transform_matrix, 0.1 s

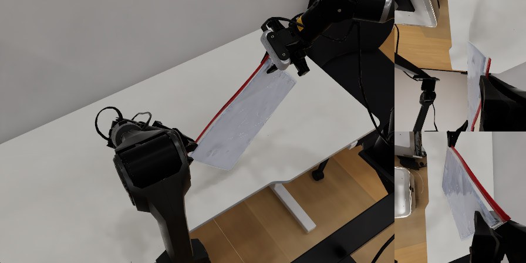R 272 -102 389, 34 31 -89, 94 -5 34, 20. L 259 133 246, -3 -71 -70, 100 5 -9, 6. Camera -210 408 1064, 49 -31 -81, -54 -84 0
right matrix: -0.064 0.940 0.335 0.272 0.949 -0.047 0.311 -0.102 0.308 0.338 -0.889 0.389; gripper: 0.020
left matrix: -0.094 0.995 -0.030 0.259 0.703 0.046 -0.710 0.133 -0.705 -0.088 -0.704 0.246; gripper: 0.006

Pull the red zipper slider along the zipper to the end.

right matrix: -0.041 0.940 0.339 0.273 0.952 -0.066 0.298 -0.105 0.303 0.335 -0.892 0.387; gripper: 0.000
left matrix: -0.162 0.986 -0.034 0.252 0.698 0.090 -0.710 0.160 -0.697 -0.139 -0.703 0.224; gripper: 0.000
